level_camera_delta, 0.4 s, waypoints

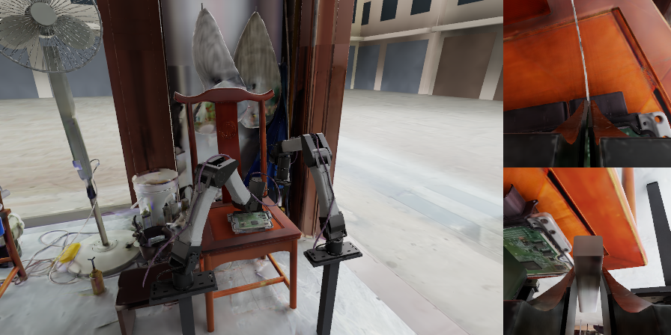R 134 576 1171, -9 99 -12, 99 7 -13, 20. L 10 620 1173, 0 33 94, 100 1 -1, 1. Camera 1094, 0 34 94, 100 0 0

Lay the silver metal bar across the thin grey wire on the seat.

R482486528497563499489 L500500500500500500499
